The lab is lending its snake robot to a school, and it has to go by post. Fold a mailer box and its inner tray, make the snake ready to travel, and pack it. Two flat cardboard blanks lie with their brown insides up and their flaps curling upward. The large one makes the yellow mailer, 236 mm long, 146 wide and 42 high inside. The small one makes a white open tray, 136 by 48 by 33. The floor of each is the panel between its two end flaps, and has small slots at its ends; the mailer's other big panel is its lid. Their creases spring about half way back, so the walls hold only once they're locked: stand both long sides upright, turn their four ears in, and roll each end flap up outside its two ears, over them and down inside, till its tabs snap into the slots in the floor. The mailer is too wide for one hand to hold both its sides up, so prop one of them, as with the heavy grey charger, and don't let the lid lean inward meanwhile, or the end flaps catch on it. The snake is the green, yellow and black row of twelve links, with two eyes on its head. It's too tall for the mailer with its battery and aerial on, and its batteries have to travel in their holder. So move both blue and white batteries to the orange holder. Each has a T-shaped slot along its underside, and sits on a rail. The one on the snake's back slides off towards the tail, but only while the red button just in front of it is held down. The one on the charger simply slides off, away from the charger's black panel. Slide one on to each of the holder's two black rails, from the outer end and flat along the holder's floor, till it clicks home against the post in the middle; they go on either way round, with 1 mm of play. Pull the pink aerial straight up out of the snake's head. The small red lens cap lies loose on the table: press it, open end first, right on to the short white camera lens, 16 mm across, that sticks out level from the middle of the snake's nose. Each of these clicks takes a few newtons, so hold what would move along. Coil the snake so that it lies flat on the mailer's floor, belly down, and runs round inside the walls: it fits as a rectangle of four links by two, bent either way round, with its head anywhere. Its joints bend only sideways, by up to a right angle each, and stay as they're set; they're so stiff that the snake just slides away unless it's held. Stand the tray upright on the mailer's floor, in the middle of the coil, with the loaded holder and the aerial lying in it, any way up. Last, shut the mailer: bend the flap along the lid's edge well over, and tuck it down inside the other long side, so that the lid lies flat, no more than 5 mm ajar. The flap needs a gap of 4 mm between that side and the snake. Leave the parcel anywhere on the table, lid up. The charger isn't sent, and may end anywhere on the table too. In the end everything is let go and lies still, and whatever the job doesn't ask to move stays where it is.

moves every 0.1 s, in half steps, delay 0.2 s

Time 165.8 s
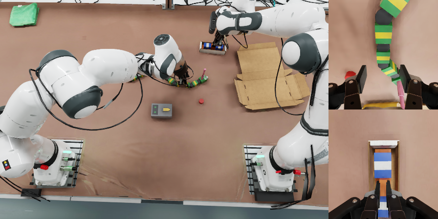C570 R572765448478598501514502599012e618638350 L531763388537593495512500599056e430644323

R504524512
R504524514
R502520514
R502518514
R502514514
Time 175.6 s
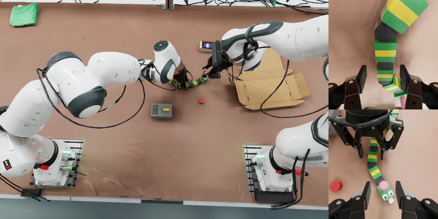C570 R552752394443582501503501600044e623613323 L531772387538592495513500599056e432649325

R504498500
R504498498
R504498498
R504498498
R504498498
R504498498
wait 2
R502498498500500500460 L498498500498500502460
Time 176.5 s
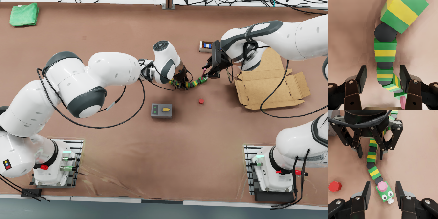C570 R552752395443582501503501600044e623613324 L531772387538592495513500599056e432649325

R502498498500500500460 L498498500498500502460
R502498498500500500460 L498498500498500502460
R500498496500500500475 L498500500498500502460
R500498496500500500491 L498500498498500502475
R502498498500500500492 L498500498500500502475
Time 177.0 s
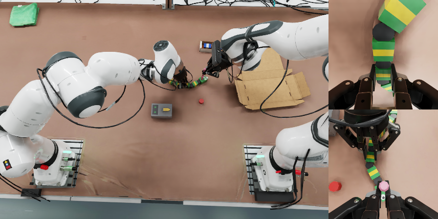C570 R552752395443582501503501600008e623613324 L531772387538592495513500599025e431649325

R502498498500500500492 L498500498500500502475
hold
hold
hold
hold
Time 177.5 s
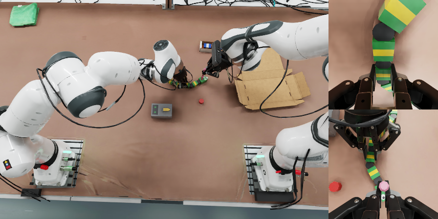C570 R552752395443582501503501600008e623613324 L531772387538592495513501599025e431649325

hold
hold
hold
hold
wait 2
R500488500
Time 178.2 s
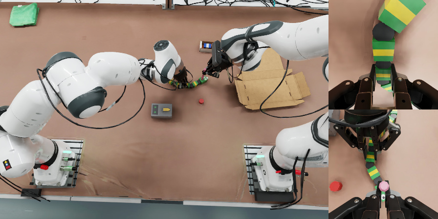C570 R552752394443582501503501600008e623613323 L531772387537593495513500599025e432649325

R500476500
R500466500
R500460502
R502446500
R502436498
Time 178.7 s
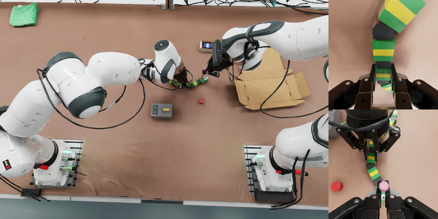C570 R552750395442582501502500600008e623612321 L531772387537593495513500599025e432649325

R504454494
R508476492
R510498490496502494492
R510510492494500496492
R506514494494500496492
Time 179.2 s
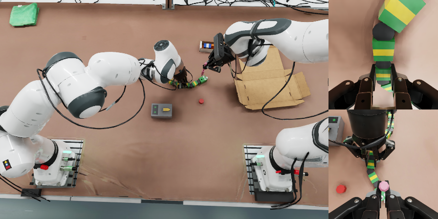C570 R551739395441581503503498600008e621608313 L531772387537593495513500599025e432649325

R504512496494500496492
R504510498
R502508500
R500506502
R498506504
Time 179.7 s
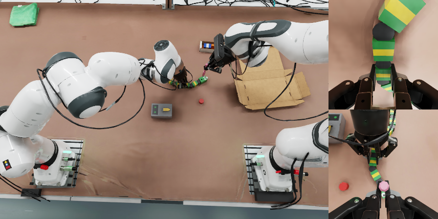C570 R552740394443582502503500600008e621608312 L531772387537593495513500599025e432649325

R496504504
R494504504
R492500504
R492498506
R494496506
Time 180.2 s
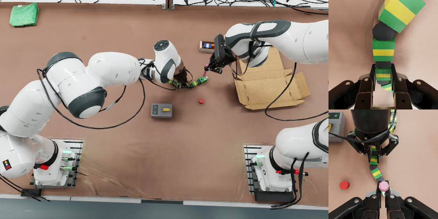C570 R553741394443582501503501600008e622608313 L531772387537593495513500599025e432649325

R496496506
R498498504
hold
hold
hold
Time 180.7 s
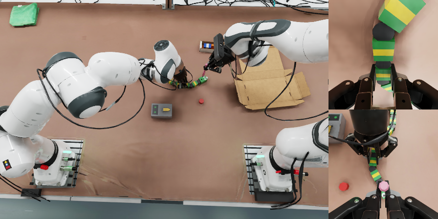C570 R552741394443582501503501600008e622608314 L531772387537593495513500599025e432649325

R508502524500502486492
R514504546498502470492
R516504568498504460492
R512506578498504458492
R508512580498504458492
R508518576496504458492
R510522574494502456492
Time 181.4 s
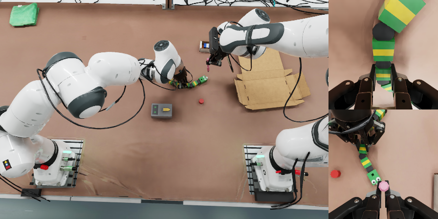C570 R556741405466594501504500600008e621611319 L531772387537593495513500599025e432649325

R510522576492502456492
R510524578492502454492
R510524580494502454492
R510526582494502452492
R510528580494502450492
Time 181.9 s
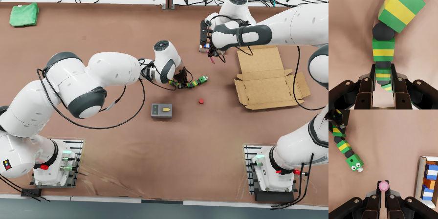C570 R561744419496600499507502600008e616619330 L531772387537593495513500599025e432649325

R510530582494500450492
R508530584494500450492
R506530580494500452492
R504528572494500458492
R500524562496500464492
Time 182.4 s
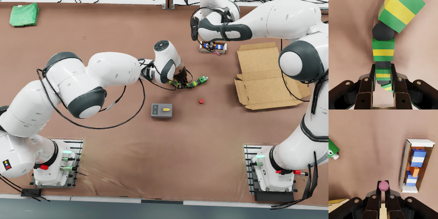C570 R565749431523597495509503600008e607631341 L531772387537593495513500599025e432648325

R496514544498500476492
R494508534498500478492
R494502528498498480492
R494500524498498482492
R492500522500496484492
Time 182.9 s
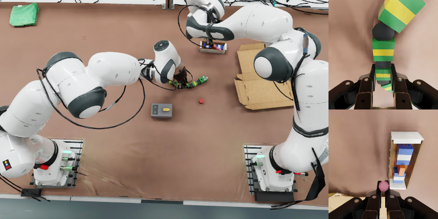C570 R568754441541591492512503599008e597649350 L531772387537593495513500599025e432648325

R492502518498496484492
R492502516498496484492
R490500516498494484492
R488500514498494486492
R486496508498492490492
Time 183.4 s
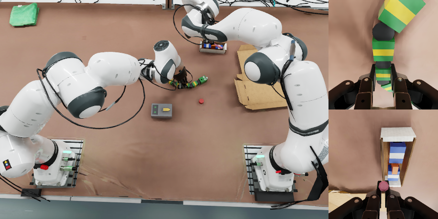C570 R569756445548587491514503599008e594658352 L531772387537593495513500599025e432648325

R486494504498492494492
R488490500498492496492
R490486498496492496492
R490484496496492496492
R488486494496492496492
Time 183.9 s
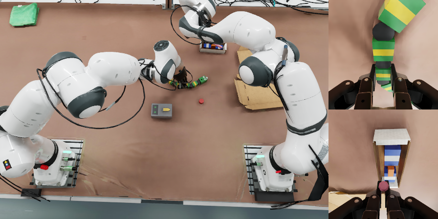C570 R569757446550586491515501599008e592664353 L531772387537593495513500599025e432648325

R488490494496492496492
R490496494498494498492
R494500496
hold
R502502500
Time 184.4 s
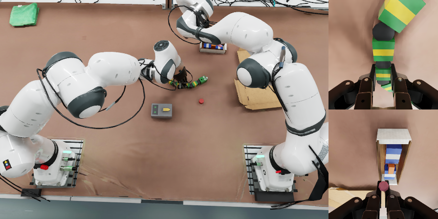C570 R567755446553585493510502599008e590664352 L531772387537593495513500599025e432648325

hold
hold
R498504498
hold
hold
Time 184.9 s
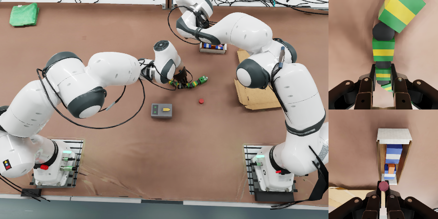C570 R567755446553585492510502599008e590665352 L531772387537593495513500599025e432648325

hold
hold
hold
hold
hold
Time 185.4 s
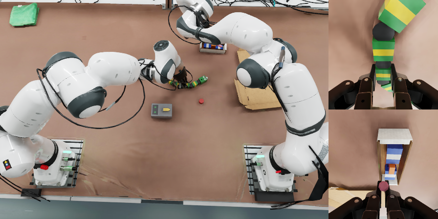C570 R567755446552585492511503599008e590665352 L531772387537593495513500599025e432648325

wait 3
R500514498
R502526500498500498492
R504536500
R502538500
R500534504
R500520508
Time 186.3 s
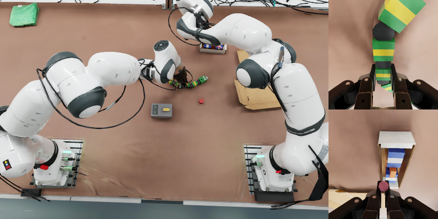C570 R567758445552585491511504599008e590666352 L531772387537593495513500599025e432648325

R500514508
R498514510
R498514510
R498518510
R498516508
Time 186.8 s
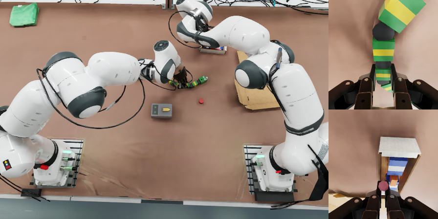C570 R568763445552585491510505599008e590668353 L531772387537593495513500599025e432648325

R498512508
R498506508
R498500510
R498498510
R500498508
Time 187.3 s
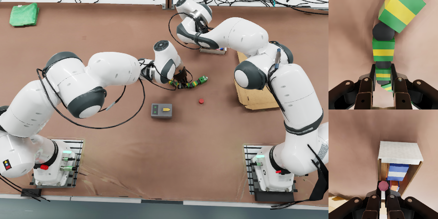C570 R568765445552585491510505599008e590670353 L531772387537593495513500599025e432648325

R500500506
hold
hold
hold
R504496498
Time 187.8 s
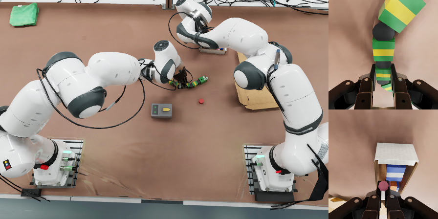C570 R567765446552585492510504599008e590671353 L531772387537593495513500599025e432648325

R504496498
R504496498
R502496498
hold
hold
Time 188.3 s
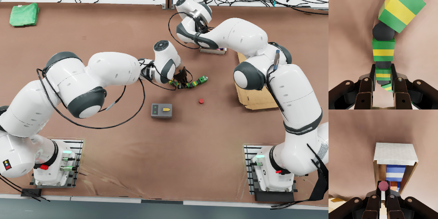C570 R567765446552585491511504599008e589672353 L531772387537593495513500599025e432648325

hold
R500498500500498498514
R500498500500498498511
R500498500500498498511
hold
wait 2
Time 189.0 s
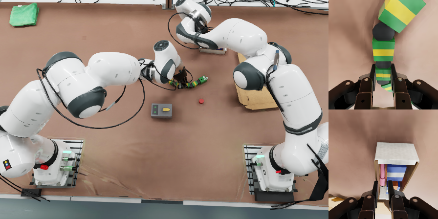C570 R567765446553585491511503599019e589671353 L531772387537593495513500599025e432648325

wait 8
R500478500
R500456500
R504448494502504502500
R506448486506506504500
R516460466512516506500
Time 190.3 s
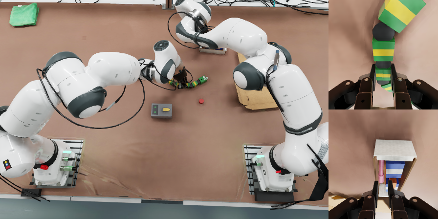C570 R567762447553584492511502599019e590669353 L531772387537593495513500599025e432648325

R528472444520528510500
R538484426526536512500
R545488408528540514500
R547488396528544516500
R547488390530544518500
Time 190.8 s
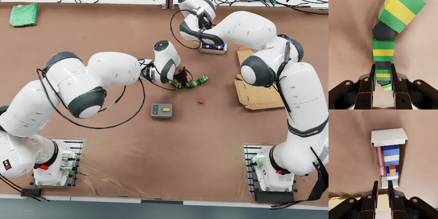C570 R569757445550586496522491597019e592656350 L531772387537593495513500599025e432648325

R543490388530544518500
R539490388530546520500
R535492390530546518500
R531492394532546518500
R525492396532544518500
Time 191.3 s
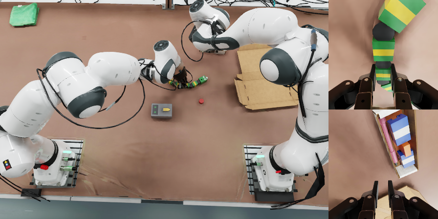C570 R575756431542591503550474583019e599634340 L531772387537593495513500599025e432648325

R521492400534542516500
R519492400534542516500
R515492402534542516500
R509492402534544516500
R505492404534544516500
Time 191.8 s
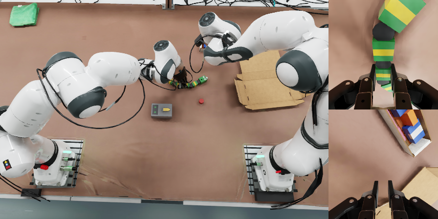C570 R578757419537592510570465562019e602623330 L530772387537593495513500599025e432648325

R501494404534544518500
R497496404534542518500
R493496404534542518500
R487496406534542518500
R481496406534542520500
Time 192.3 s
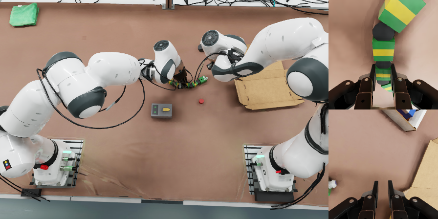C570 R577757407535591522585459533019e604616321 L530772387537593495513500599025e432648325

R477498406532542520500
R475498406532542520500
R473500408532542520500
R469502410532544520500
R469502410532544518500
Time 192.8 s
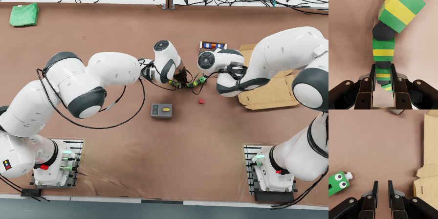C570 R571759393535587534593464498019e602613314 L530772387537593495513500599025e432648325

R467502412532544518500
R465502412532542516500
R461506412532542516500
R461510412530542516500
R462514418528540514500
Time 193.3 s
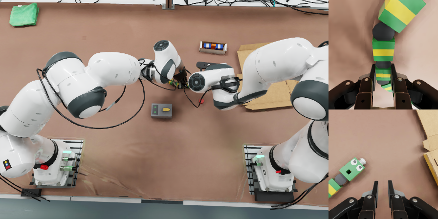C570 R563760382537583542592475469019e598613310 L530772387537593495513500599025e432648325

R466518428526536512500
R472518442522532510500
R482516460514522508500
R486518464510520506500
R490516466508520506500
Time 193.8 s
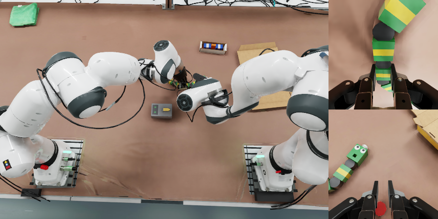C570 R555761370540577549584490448019e593614306 L530772387537593495513500599025e432648325

R490516464508520506500
R490516462506518506500
R492516460506518504500
R494516460504516504500
R494516462504516504500
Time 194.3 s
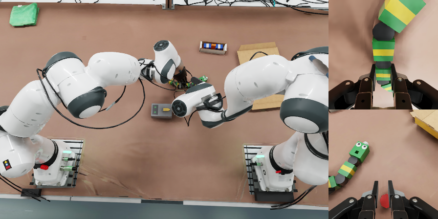C570 R552762368542575551580496440019e589616305 L530772387537593495513500599025e432648325

R496514462504516504500
R500512468502514504500
R504510470500510502500
R508510474498508502500
R510508474498508502500
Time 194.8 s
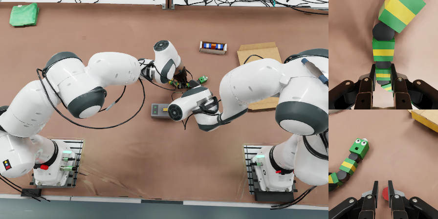C570 R549763366543574552577500437019e586618305 L530772387537593495513500599025e432648325

R510508474498508502500
R510508474498508502500
R510508476498506502500
R508506482
R508502488
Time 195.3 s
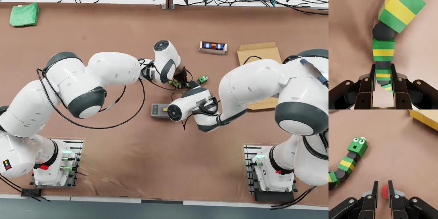C570 R549764364544574551576500435019e586618305 L530772387537593495513500599025e432648325

R506500494
R504498498
hold
hold
hold
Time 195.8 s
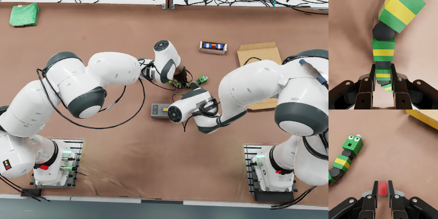C570 R550765363544574550575500434019e586618304 L530772387537593495513500599025e432648325

hold
hold
hold
hold
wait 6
R500516502500500500533
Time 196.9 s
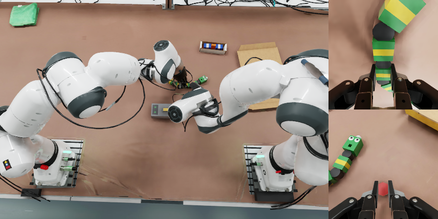C570 R551764363544574550575500434019e586617304 L530772387537593495513500599025e432648325

R500526502500500500533
R500534504500500500531
R500532506500500500518
R498536508
R498536510
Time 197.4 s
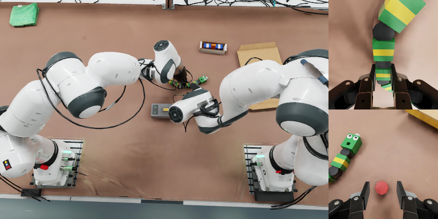C570 R551766362544575549575500434052e586618304 L530772387537593495513500599025e432648325

R496536512
R494532514
R492532516e464526500
R490534518e462528498
R490530516
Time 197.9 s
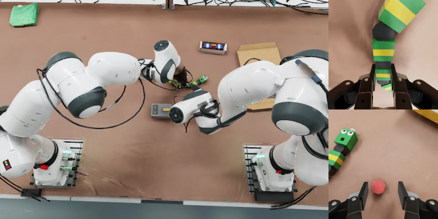C570 R552769361544576548575499433052e584619305 L530772387537593495513500599025e432648325

R490524512
R488520510
R486516512
R486514512
R486514514
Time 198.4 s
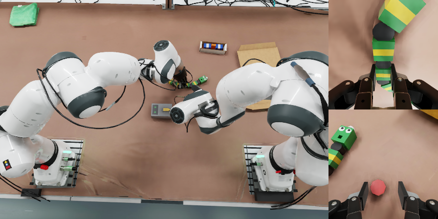C570 R552771361544576548575499434052e583620305 L530772387537593495513500599025e432648325

R488514512
R492512510
R496508506
R498502504
R500496504
R502492502
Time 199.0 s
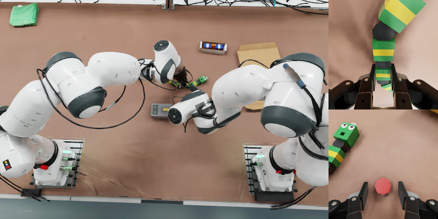C570 R550774363544575549575500434052e580623305 L530772387537593495513500599025e432648325

R502492500
R504494500
R504494498
R504494498
R504494498
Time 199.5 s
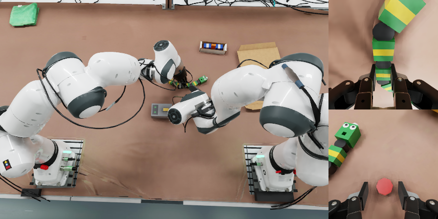C570 R550774363544575550575500434052e579623305 L530772387537593495513500599025e432648325

R504494498
R504494498
R504494498500500500460
R504494498500500498460
R506496498500500498460
R504498496500500498467
R502500496498500500474
R500500496498500500474
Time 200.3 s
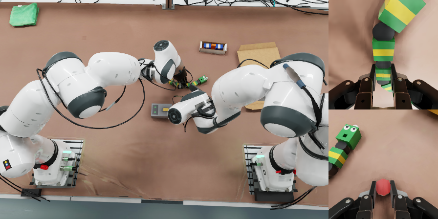C570 R550773364544574550575500434026e580622305 L530772387537593495513500599025e432648325

R500500496500500500474
hold
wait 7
R500496502488500510490
R500492502476500520490
R502488502464500530490
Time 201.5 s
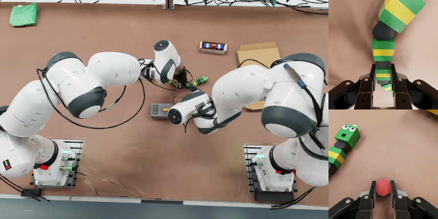C570 R550773363544575550575500434026e582621305 L530772387537593495513500599025e432648325

R510482504456500534490
R512482506454500538490
R512486504456500538490
R506492500456500538490
R502496498458500538490
